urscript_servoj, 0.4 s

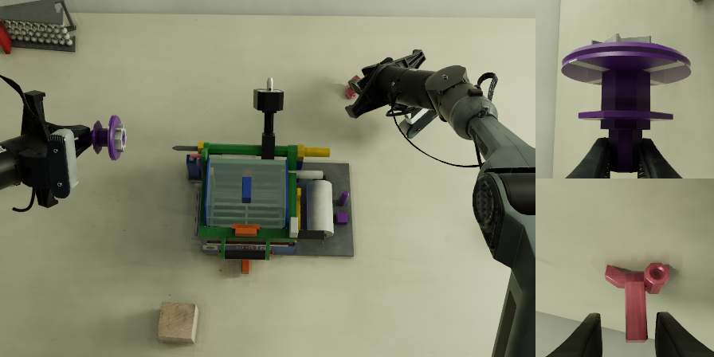R joints 3 134 -93 60 27 90, 567 -193 43, 58 41 -70, -66 75 -11, 31. L joints 12 99 -45 91 -41 12, 393 254 126, 65 -50 -58, -66 1 -75, 17. Camera 3 2 849, 42 -3 -91, 0 -100 4
servoj([0.0610, 2.3337, -1.6256, 1.0421, 0.4649, 1.5677]) # right
rq_move(177) # right
servoj([0.2147, 1.7359, -0.7870, 1.5926, -0.7215, 0.2156]) # left
rq_move(212) # left

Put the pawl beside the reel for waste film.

servoj([0.0767, 2.3442, -1.6441, 1.0140, 0.4574, 1.6026]) # right
rq_move(206) # right
rq_move(255) # left
